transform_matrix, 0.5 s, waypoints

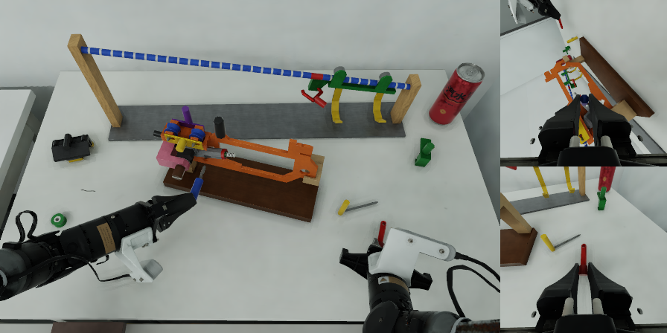R 207 -231 44, 72 -23 -65, -31 -95 -2, 13. L 256 113 129, 54 -77 -33, 18 49 -85, 13. Camera -4 -7 705, 50 2 -87, 1 -100 -1
right matrix: 0.617 -0.312 0.723 0.207 -0.216 -0.950 -0.226 -0.231 0.757 -0.017 -0.653 0.044; gripper: 0.013
left matrix: -0.820 0.180 0.544 0.256 -0.404 0.490 -0.772 0.113 -0.406 -0.853 -0.329 0.129; gripper: 0.013

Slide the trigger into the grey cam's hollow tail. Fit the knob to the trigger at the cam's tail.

right matrix: 0.617 -0.296 0.729 0.210 -0.201 -0.955 -0.217 -0.225 0.761 -0.013 -0.649 0.048; gripper: 0.000
left matrix: -0.820 0.176 0.545 0.257 -0.406 0.492 -0.770 0.113 -0.404 -0.853 -0.332 0.130; gripper: 0.000
